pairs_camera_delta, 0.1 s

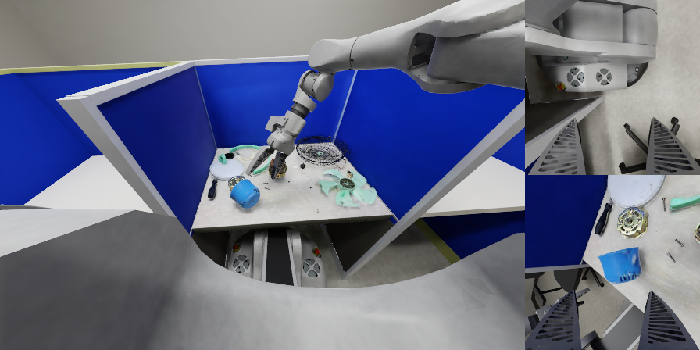R -3 -1 572, -48 81 35, 71 12 69, 119. L -227 431 481, 4 64 77, -6 77 -63, 119. Base. Head 4 42. Camera 557, -3 -75 -66

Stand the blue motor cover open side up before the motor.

R: position x=+0 y=+0 z=+0 grip=-1 | L: position x=+0 y=+0 z=+0 | base forward=+10 left=+2 turn_left=-0.2
